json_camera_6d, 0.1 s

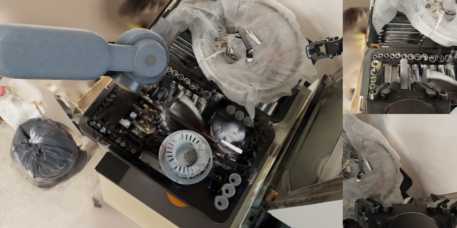R 356 -156 799, 11 -17 98, 96 -23 -15, 103. L -35 -85 906, 6 4 100, 85 53 -7, 17. Camera 870, 15 -33 -93
{"right": {"position": [0.356, -0.156, 0.799], "rotation": [-0.255, -0.957, -0.141, 0.961, -0.234, -0.149], "gripper": 0.103}, "left": {"position": [-0.035, -0.085, 0.906], "rotation": [0.531, -0.847, 0.008, 0.845, 0.529, -0.070], "gripper": 0.017}}

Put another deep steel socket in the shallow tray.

{"right": {"position": [0.356, -0.156, 0.800], "rotation": [-0.256, -0.957, -0.139, 0.961, -0.235, -0.149], "gripper": 0.103}, "left": {"position": [-0.038, -0.085, 0.914], "rotation": [0.536, -0.844, 0.002, 0.843, 0.535, -0.064], "gripper": 0.003}}
